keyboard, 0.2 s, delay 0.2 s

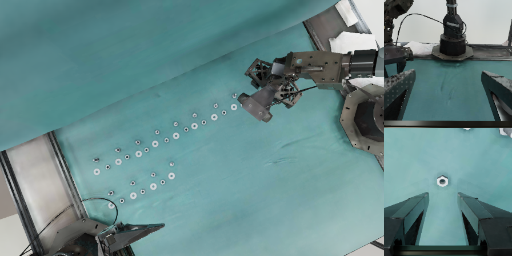R 216 711 187, 0 100 0, -77 0 64, 27. L -45 453 -161, 89 -3 45, 45 -1 -89, 62. Camera 760, 0 99 11, 100 0 0

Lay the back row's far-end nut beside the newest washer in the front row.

R> d1 f10 w1 q1
